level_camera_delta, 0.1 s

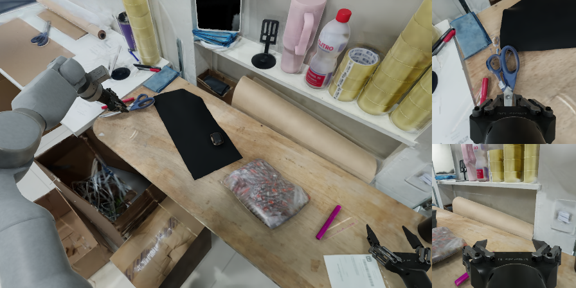R 443 674 202, 3 30 95, 100 3 -4, 93. L -363 777 705, 27 89 36, 46 21 -86, 20. Camera 805, 0 82 57, 100 0 0

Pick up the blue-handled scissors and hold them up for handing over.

R480466513501493504471 L487484488500500500480
